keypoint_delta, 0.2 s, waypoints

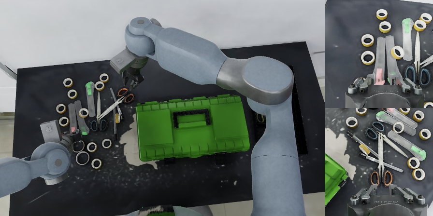R -126 937 379, -23 97 -11, -69 -9 72, 26. L -326 984 220, -11 88 46, 97 0 24, 33. Camera 1014, 0 95 30, 100 0 0

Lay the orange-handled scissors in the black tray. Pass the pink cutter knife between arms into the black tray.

R500500500503501497496500503 L496500503504500500496500498
